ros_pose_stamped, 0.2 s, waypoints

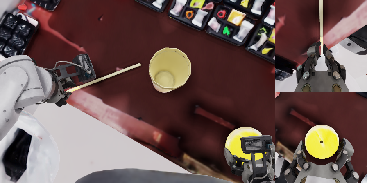R 262 -270 17, 70 16 -70, 22 -97 0, 112. L 349 235 14, 11 -21 -97, -88 -48 0, 6. Camera 201 18 1062, 16 2 -99, 13 -99 0
right_pose: {position: {x: 0.2622, y: -0.2699, z: 0.0174}, orientation: {x: -0.915, y: -0.104, z: -0.386, w: 0.043}}
right_gripper: {position: 0.1124}
left_pose: {position: {x: 0.3490, y: 0.2354, z: 0.0138}, orientation: {x: 0.854, y: -0.506, z: 0.103, w: 0.062}}
left_gripper: {position: 0.0058}

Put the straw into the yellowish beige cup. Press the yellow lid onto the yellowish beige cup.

right_pose: {position: {x: 0.2613, y: -0.2685, z: 0.0276}, orientation: {x: -0.916, y: -0.105, z: -0.385, w: 0.043}}
right_gripper: {position: 0.0713}
left_pose: {position: {x: 0.3476, y: 0.2361, z: 0.0243}, orientation: {x: 0.854, y: -0.506, z: 0.103, w: 0.064}}
left_gripper: {position: 0.0000}
